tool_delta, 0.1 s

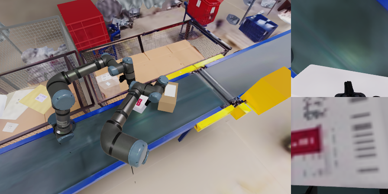R 28 990 574, -30 95 0, 54 17 83, 88. L -105 977 648, 10 92 -37, 36 32 88, 0. Camera 1628, 0 85 53, 100 0 0

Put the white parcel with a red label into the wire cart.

R582562525504495483500 L564552480497495484500
